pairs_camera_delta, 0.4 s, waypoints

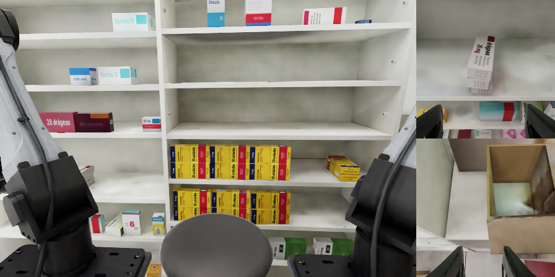R 624 -64 594, 3 48 87, 100 2 -5, 31. L -456 103 654, 6 7 100, 100 -1 -6, 66. Camera 368, -1 -97 -24

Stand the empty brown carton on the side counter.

done
